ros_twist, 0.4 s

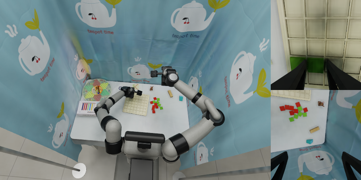R 474 -134 418, 31 0 -95, 95 2 31, 89. L 532 107 21, 8 -17 -98, -99 11 -10, 31. Camera -185 45 1314, 52 2 -85, 8 -100 2

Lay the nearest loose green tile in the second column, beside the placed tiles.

right_twist: {linear: {x: 0.000, y: 0.000, z: 0.000}, angular: {x: 0.00, y: 0.00, z: 0.00}}
right_gripper: {position: 0.089}
left_twist: {linear: {x: -0.002, y: 0.000, z: 0.062}, angular: {x: 0.00, y: 0.02, z: 0.00}}
left_gripper: {position: 0.038}
